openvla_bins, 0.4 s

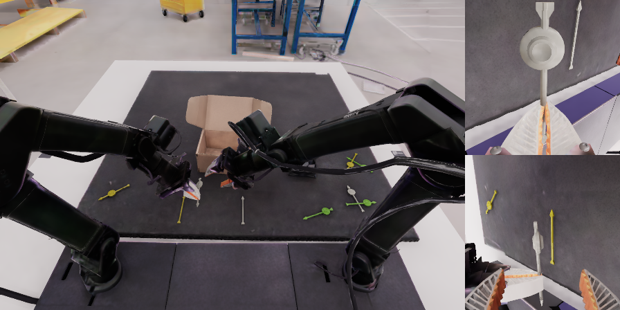R -41 62 664, -71 37 60, 69 55 47, 54. L -97 107 664, 63 58 51, 78 -46 -43, 2. Camera 629, 0 -72 -69

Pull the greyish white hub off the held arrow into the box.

128 128 128 128 128 128 152 130 129 127 129 129 127 0
